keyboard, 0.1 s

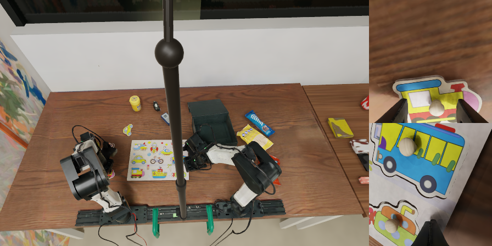R 17 977 407, -42 91 7, 86 37 34, 0. L -376 976 391, -1 100 1, 95 1 -31, 40. Camera 997, 0 82 57, 100 0 0

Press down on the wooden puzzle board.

L> x1
